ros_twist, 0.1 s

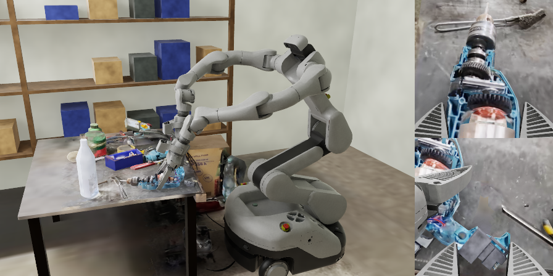R 596 -83 83, 11 0 -99, 1 -100 0, 66. L 724 -2 26, 49 -15 -86, -16 -98 9, 100. Camera 1069 1620 848, -32 -88 -34, -94 34 0

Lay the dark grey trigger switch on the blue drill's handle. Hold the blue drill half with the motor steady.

right_twist: {linear: {x: -0.001, y: 0.017, z: -0.040}, angular: {x: 0.00, y: 0.00, z: 0.00}}
right_gripper: {position: 0.062}
left_twist: {linear: {x: 0.000, y: 0.000, z: 0.000}, angular: {x: 0.00, y: 0.00, z: 0.00}}
left_gripper: {position: 0.096}
